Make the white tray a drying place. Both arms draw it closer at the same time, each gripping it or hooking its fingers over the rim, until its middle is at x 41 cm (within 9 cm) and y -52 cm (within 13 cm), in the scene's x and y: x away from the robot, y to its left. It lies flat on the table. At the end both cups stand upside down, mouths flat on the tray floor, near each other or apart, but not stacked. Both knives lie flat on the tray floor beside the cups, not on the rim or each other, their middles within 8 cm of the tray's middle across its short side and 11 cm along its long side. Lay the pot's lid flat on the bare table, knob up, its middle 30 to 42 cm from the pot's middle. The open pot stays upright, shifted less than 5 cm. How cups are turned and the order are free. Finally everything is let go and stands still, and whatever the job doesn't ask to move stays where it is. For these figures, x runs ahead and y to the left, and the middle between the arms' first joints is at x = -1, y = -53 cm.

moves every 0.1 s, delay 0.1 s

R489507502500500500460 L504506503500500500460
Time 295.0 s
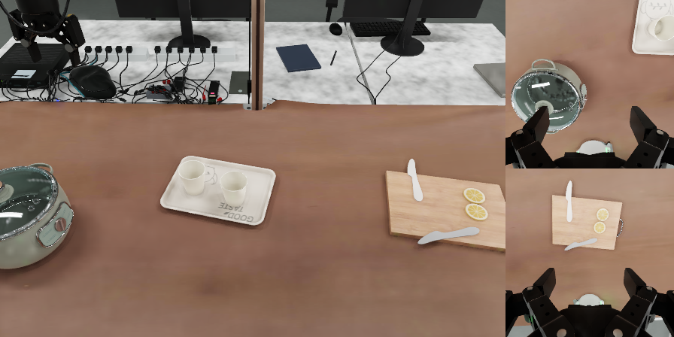C546 R647600424499600498600501493087e639555309 L394612434498600492598501482088e377555323

R478515504499501501460 L508512505499500500460
R457528508499501502460 L516523511499500500460
R440539512499503503470 L522532516499500500470
R427547514498503504484 L529540520499500500486
R423550514498504504495 L532545522498500500495
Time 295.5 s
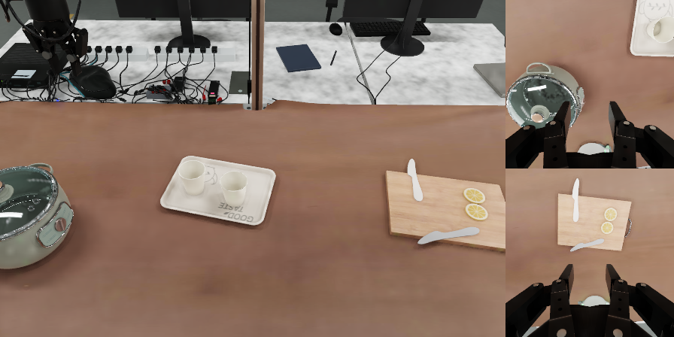C546 R636608426498600496600501493042e637555311 L398619437498600490598500481042e378556326

R423550514498504505500 L533547523
R424549514498504505500 L533547524499500501500
R425548513498504505500 L532546525499500501500
R425547513498505505500 L532544526
R424547514497505505500 L531542528499500502500
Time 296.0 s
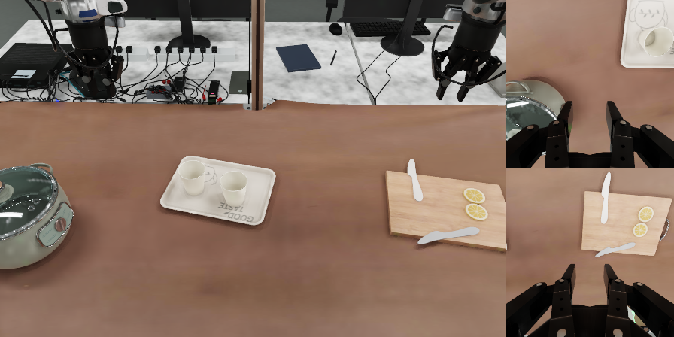C546 R607628431495600493599504491039e633556318 L411638444498599487598499480040e382561337

R424547514497505505500 L531542530
R424547515497504505500 L530542532499500502500
R423546517497504505500 L531543533
R422545518497505506500 L531543533499500502500
R421544520497505506500 L531543533499501503500
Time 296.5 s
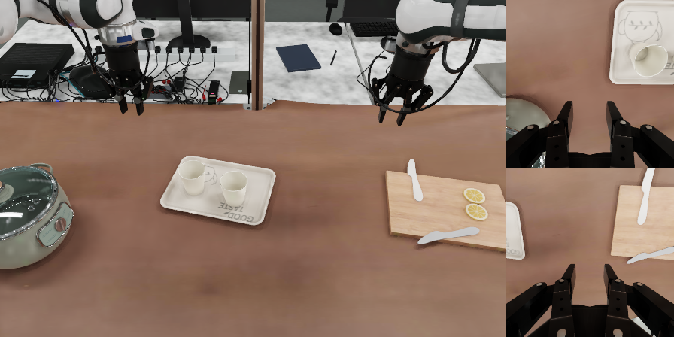C546 R580648434491599490599507488039e627560330 L423656451498599484598498480040e386570349

R421544520497505506500 L531543534
R420544521497505506500 L532543534500500502500
R419544521497505506500 L531545533500500502500
R418544521497504506500 L530546531
R418545521497504506500 L526549527500500502500
